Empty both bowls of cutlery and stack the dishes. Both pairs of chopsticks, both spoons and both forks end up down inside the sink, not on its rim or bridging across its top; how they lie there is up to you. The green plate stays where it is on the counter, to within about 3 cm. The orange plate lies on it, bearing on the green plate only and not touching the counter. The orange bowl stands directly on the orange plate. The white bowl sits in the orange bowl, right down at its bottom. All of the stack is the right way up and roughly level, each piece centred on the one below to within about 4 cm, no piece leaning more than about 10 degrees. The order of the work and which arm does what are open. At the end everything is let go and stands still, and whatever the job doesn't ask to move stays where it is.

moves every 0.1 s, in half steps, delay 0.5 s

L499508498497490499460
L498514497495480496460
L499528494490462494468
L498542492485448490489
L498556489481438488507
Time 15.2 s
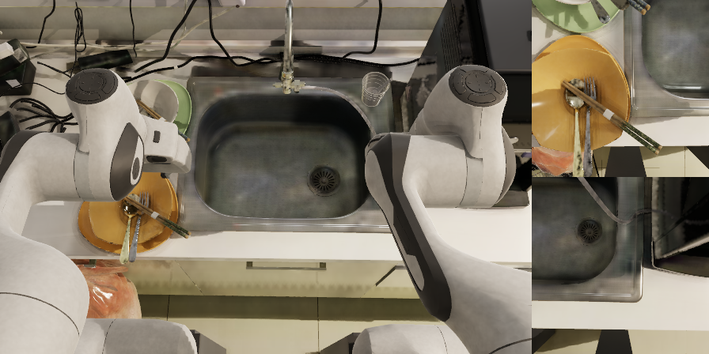C567 R566700339502600505600498500078e563627218 L440709340498600498600502497079e439625225

L498564489479432487500
L498566489477430488500
L499564491477430488500
L502564492480430489500
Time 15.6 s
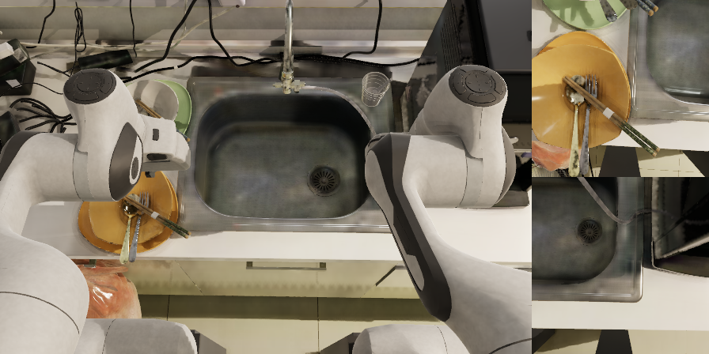C567 R566700339502600505600498500078e563627218 L440710340500600496599500511028e440624226

L502564492480430489500
L502562492481432491500
L500560493482432490500
L501550495485446490500
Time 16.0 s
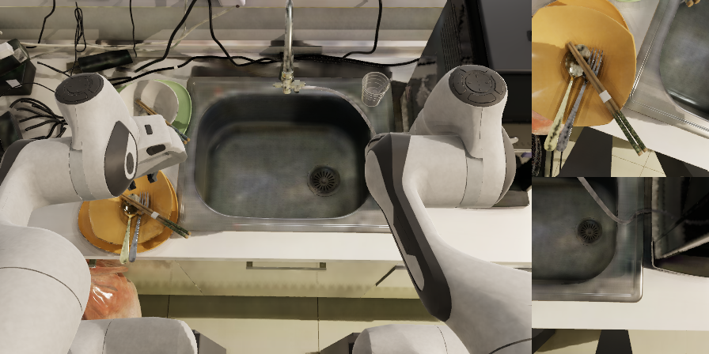C567 R566700339502600505600498500078e563627218 L439717338509599488590497543028e441622232

L502542496489458493500
L502530496491472496500
L503520498495482499500
L504514500496490498500
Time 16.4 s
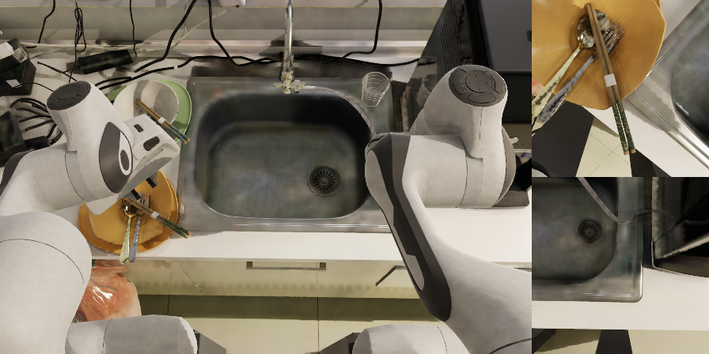C567 R566700339502600505600498500078e563627218 L438725336519597484570498571028e442620238

L504512500499492498500
L504512500499494498500
L504512500499494498500
L503512498
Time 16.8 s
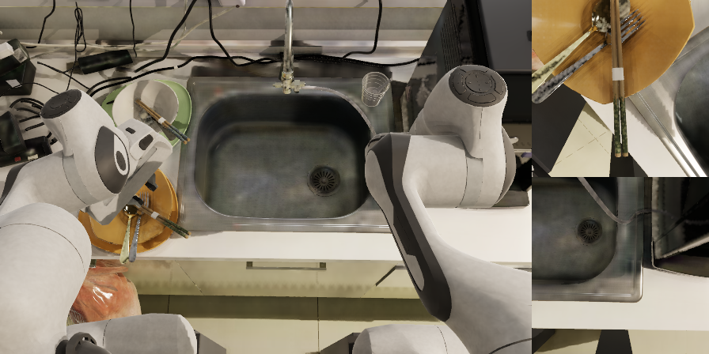C567 R566700339502600505600498500078e563627218 L438728336524596483558500581028e442619241

L503510498
L502506499
hold
hold
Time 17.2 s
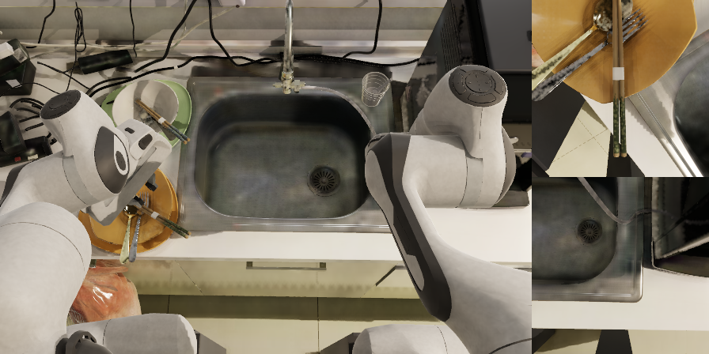C567 R566700339502600505600498500078e563627218 L438729336525596484556499583028e442619242

hold
hold
L492520507
L484544512
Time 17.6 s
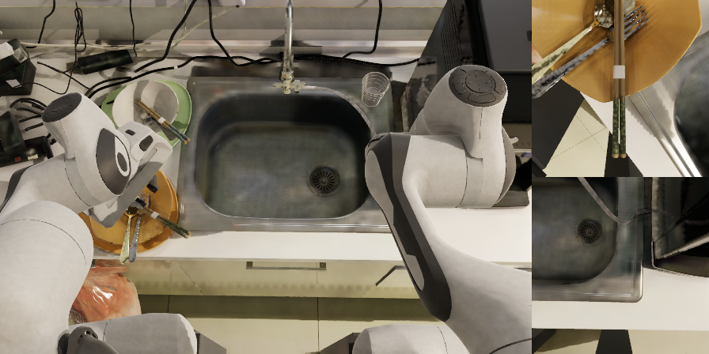C567 R566700339502600505600498500078e563627218 L439730336525595483555500583028e442619243

L471580517
L461610520
L456628524495504496500
L451636527495506496500
L459628524495506496500
L467616524497506495500
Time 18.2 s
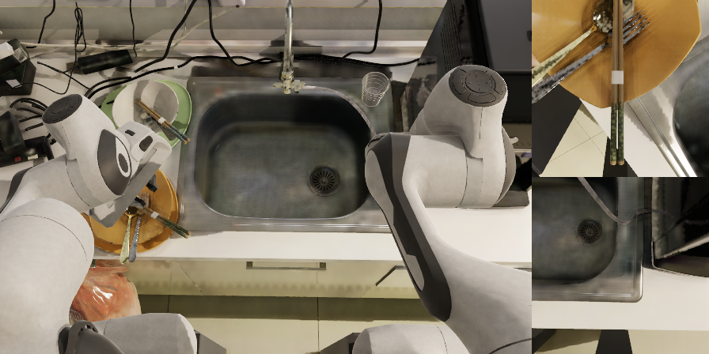C567 R566700339502600505600498500078e563627218 L437734337524596485554499584028e441619248

L483590519498506497500
L493570516498506497500
L500550512501506497500
L506536510501506497500
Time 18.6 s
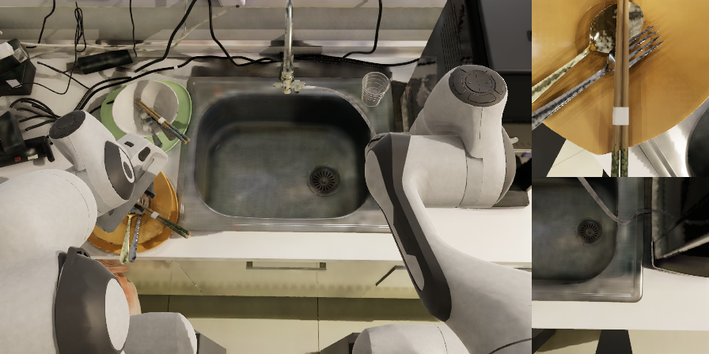C567 R566700339502600505600498500078e563627218 L431752339524596485553500585028e438618266

L510528508503508498500
L512524509503508498500
L510522508503508498500
L509522507502508499500
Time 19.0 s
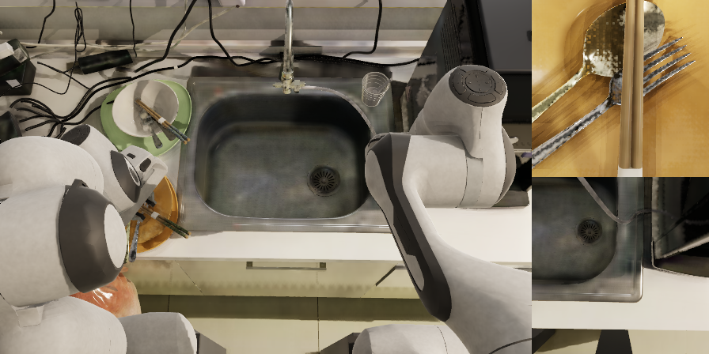C567 R566700339502600505600498500078e563627218 L429765339525595483553501585028e435621282

L505516509502508499500
L503510510502506499500
L504506511502506499500
L503502512503506498500
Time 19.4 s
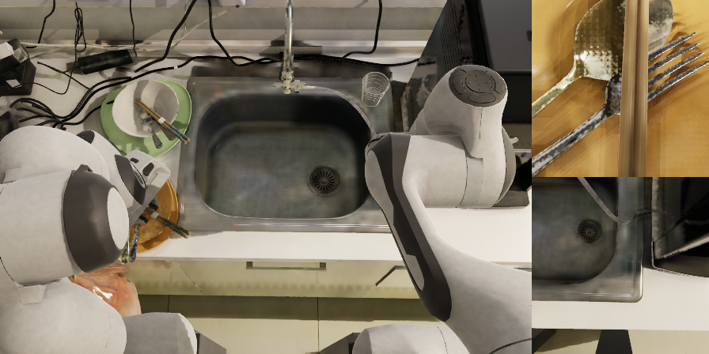C567 R566700339502600505600498500078e563627218 L431769339525595483553501585028e435623287

L503500512503508498500
L503500512503508498500
L502502511502506499500
L501502506
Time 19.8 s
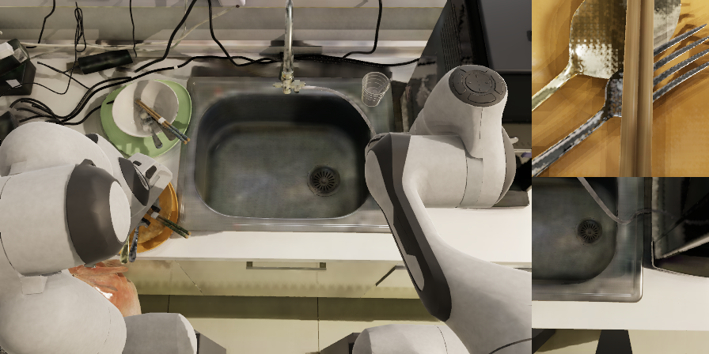C567 R566700339502600505600498500078e563627218 L431771339525595483553501585028e435623289

L499502503
L496502500
L495500499
L496500498
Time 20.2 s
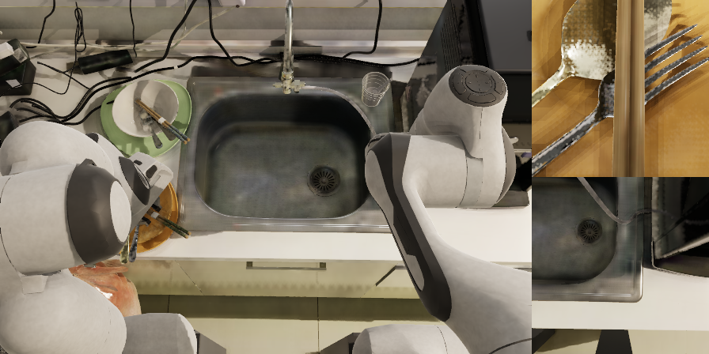C567 R566700339502600505600498500078e563627218 L431771340525595484555500584028e435623290

hold
hold
L502498499499500498495
L502498499499500498495
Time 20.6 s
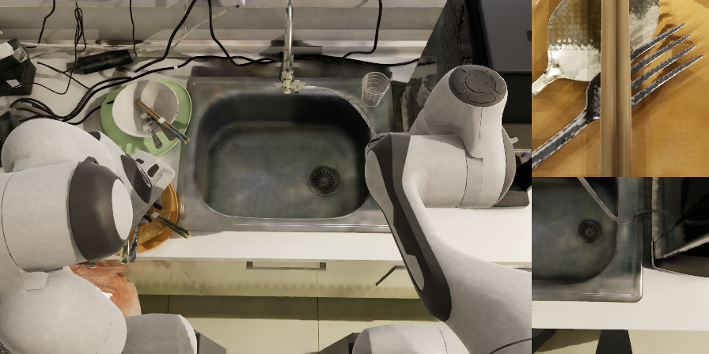C567 R566700339502600505600498500078e563627218 L431771340525595483556500583028e435624290

L502498499499500498495
L502498499499500498495
L502498499499500498495
L502498499500500500495
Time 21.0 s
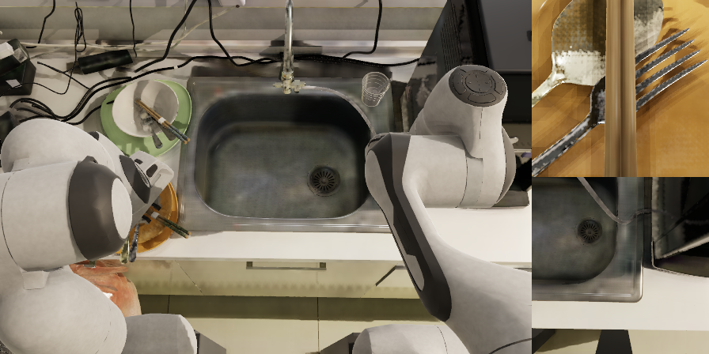C567 R566700339502600505600498500078e563627218 L431771340525595483556500583024e435624291

L500498500500500500495
L500498500500500500495
L500498500500500500508
hold
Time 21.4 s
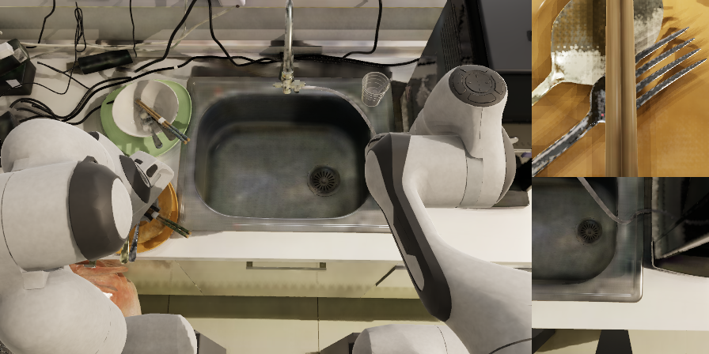C567 R566700339502600505600498500078e563627218 L431771340525595483556500583015e435624291

hold
hold
L500472500
L501448502501500502500
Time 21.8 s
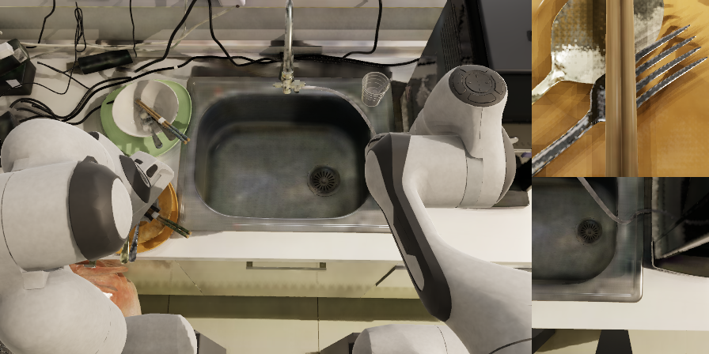C567 R566700339502600505600498500078e563627218 L431771340525595483556500583014e435624291

L507410508516506516500
L514380513530512531500
L545376522538526538500
L574384524543538538500
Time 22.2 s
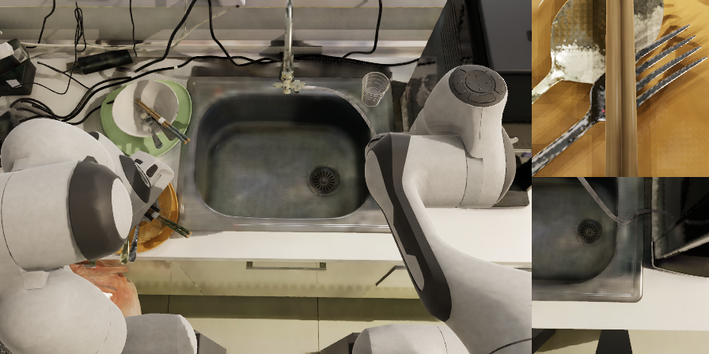C567 R566700339502600505600498500078e563627218 L431771340526595483556500583014e435623289

L607426532532552527500
L623466544517562518500
L629498559505568513500
L631516574499572510500
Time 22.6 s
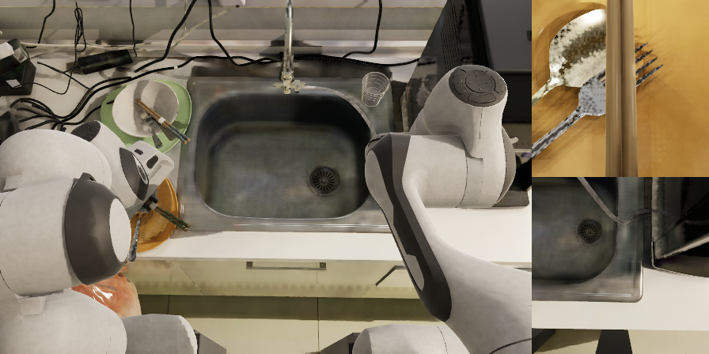C567 R566700339502600505600498500078e563627218 L433760346517598490561498579014e437620280

L632538587494574506500
L634558595491574505500
L624596594491564505500
L617626589493554504500
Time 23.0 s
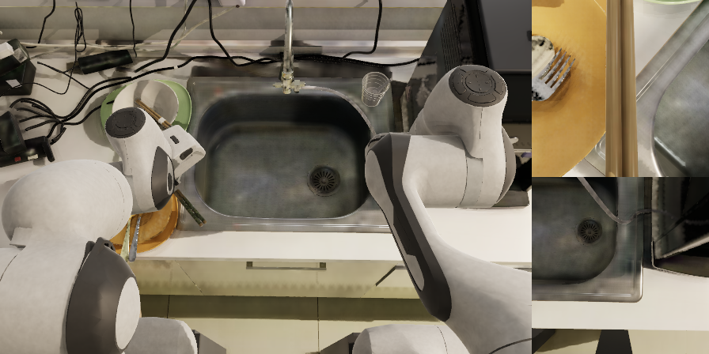C567 R566700339502600505600498500078e563627218 L450749351506600500582495557014e442618270

L602654579495540503500
L590672575497530502500
L583680570498522501500
L575682569501518502500
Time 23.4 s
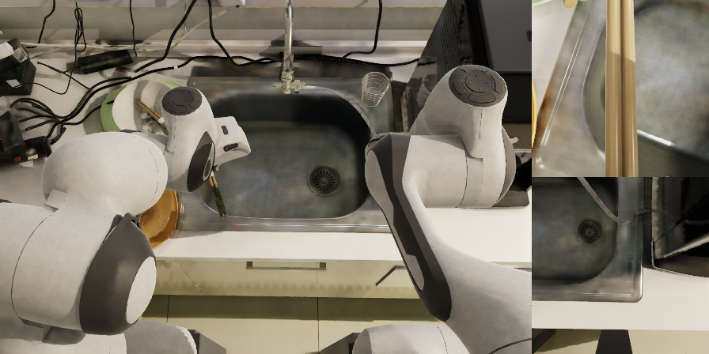C567 R566700339502600505600498500078e563627218 L471752363503600497597498524014e446622284

L570682564501514502500
L565682559504510502500
L554684549504506502500
L545688541505504501500
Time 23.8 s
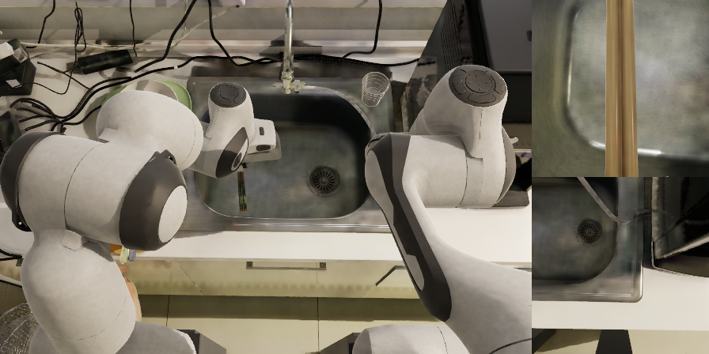C567 R566700339502600505600498500078e563627218 L485774371501600492600499506014e452635307

L534678534507502500500
L526668529507500500500
L519630524507498500500
L516596523507498500500
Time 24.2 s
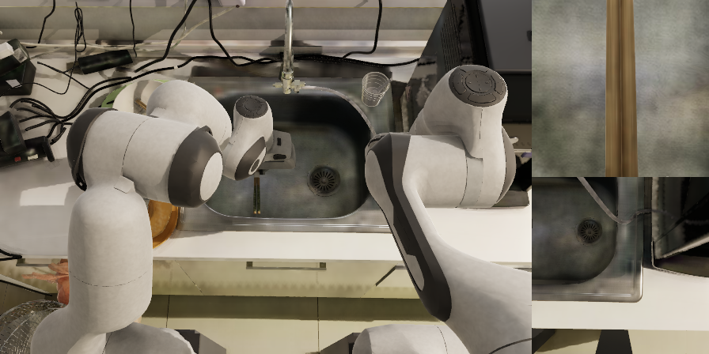C567 R566700339502600505600498500078e563627218 L493800378500600490600499499014e459656325

L515552521507498500500
L514520520507498500500
L513502518507498500500
L513496514507500500500
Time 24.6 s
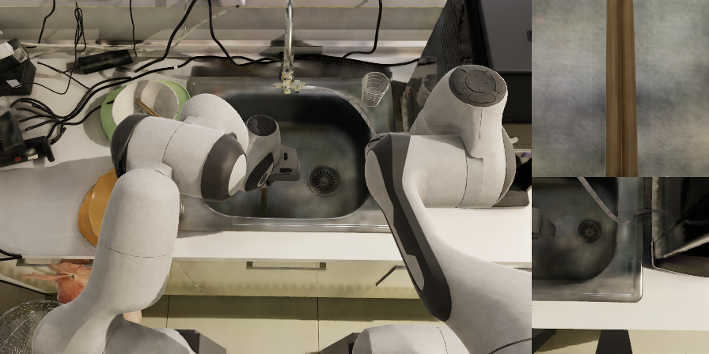C567 R566700339502600505600498500078e563627218 L496825379500599490600500498014e465676333

L510496508507500500500
L507498505
L505500501
hold
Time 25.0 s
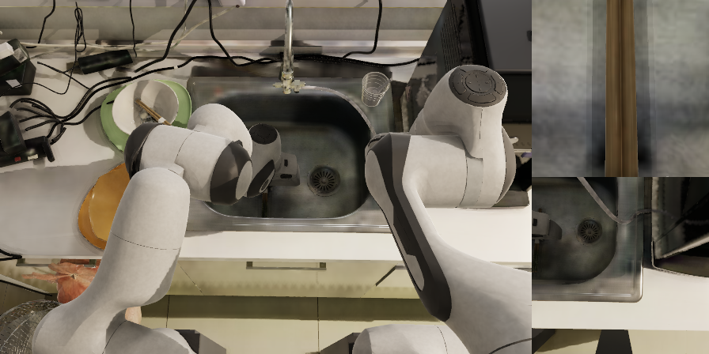C567 R566700339502600505600498500078e563627218 L497832381500600490600500498014e466684335

hold
hold
hold
hold
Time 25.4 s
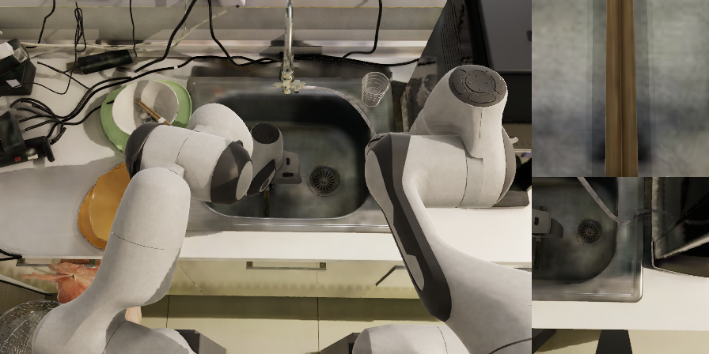C567 R566700339502600505600498500078e563627218 L498831382500600493600500498014e467685335

hold
hold
hold
hold
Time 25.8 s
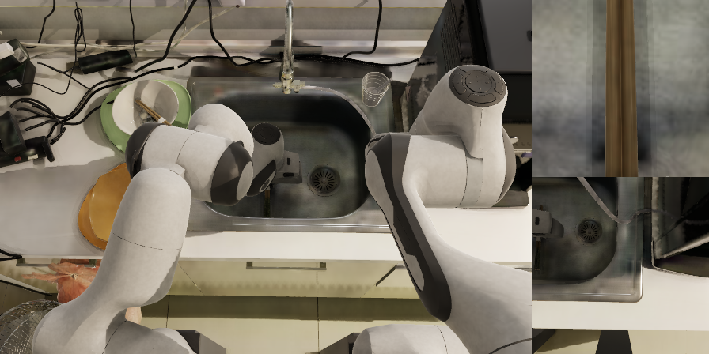C567 R566700339502600505600498500078e563627218 L498832382500600493600500498014e467685335

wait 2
L499472498500500500530
L499444498500500500530
L494396494502500499518
L488352488504500500500
L482312478505498501500
L475290468505498501500
L463282457
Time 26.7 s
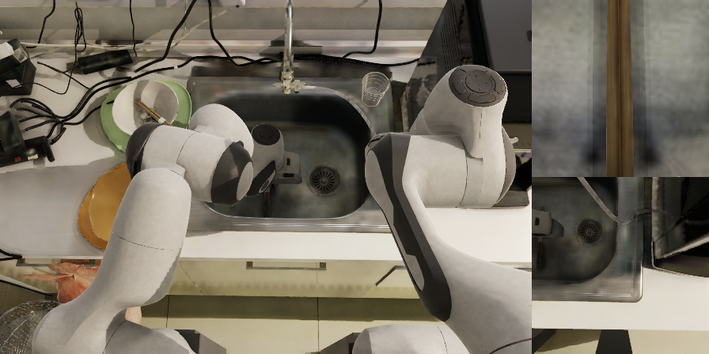C567 R566700339502600505600498500078e563627218 L498831383500600494600500498045e467682334

L454284448
L445290442
L443296438491498501500
L438302434490498499500
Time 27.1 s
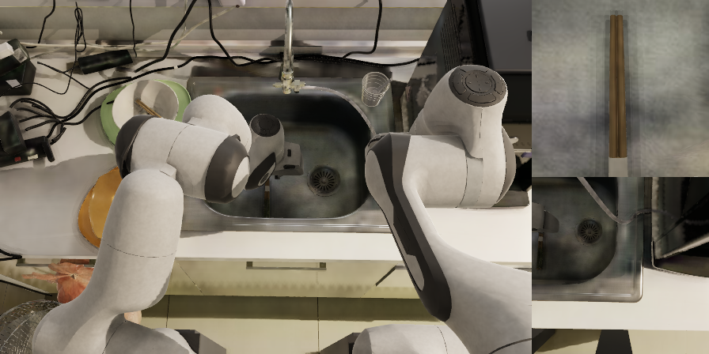C567 R566700339502600505600498500078e563627218 L498812384501600499600499498041e465668329

L435308429489498497500
L418322418486500496500
L404336408486500496500
L383364395486500496500
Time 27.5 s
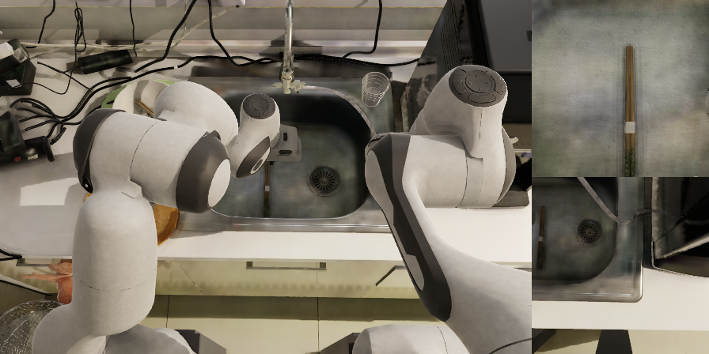C567 R566700339502600505600498500078e563627218 L493782381499600501600501499041e458644316

L370386384486500496500
L360412376487500494500
L354428372487500494500
L351436372487500494500
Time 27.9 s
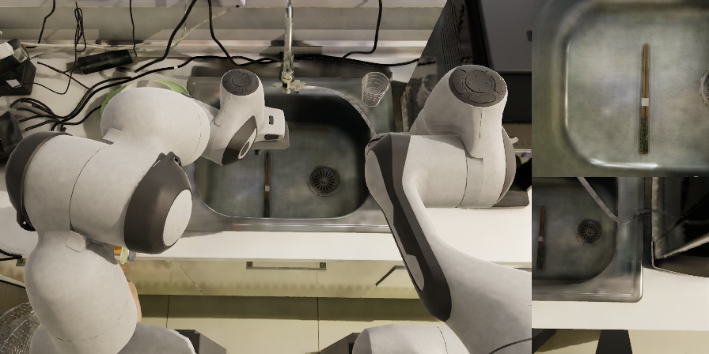C567 R566700339502600505600498500078e563627218 L483756374498600496600502502041e450628296

L354438372488500491500
L360438376489500490500
L361436377490500492500
L366438382491500493500
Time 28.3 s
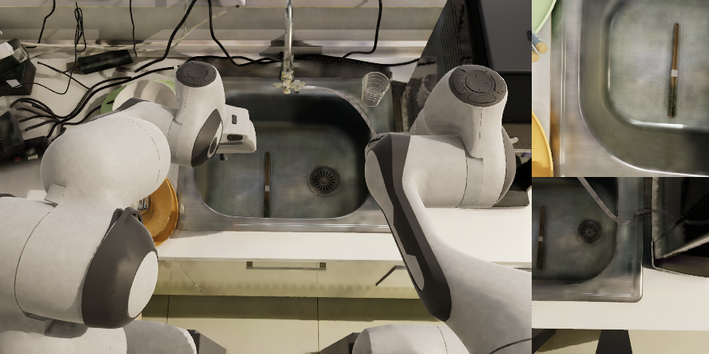C567 R566700339502600505600498500078e563627218 L462742361497599490600503503041e444619274

L365440384493502495500
L395450404494504494500
L421460421497506495500
L463476448497506495500
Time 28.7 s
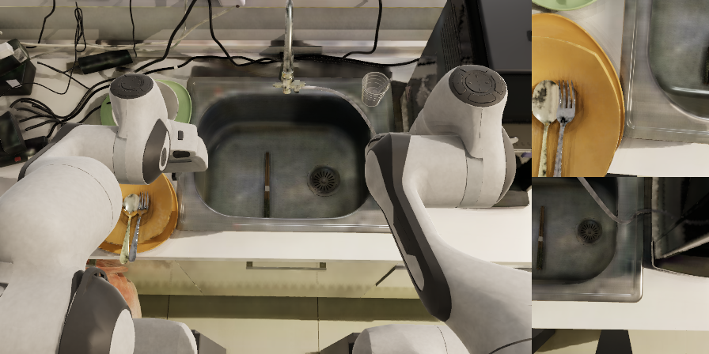C567 R566700339502600505600498500078e563627218 L438735345499599483600502506041e441618255

L490488467498508497500
L503494477498508497500
L506496483498508497500
L506496483498508497500
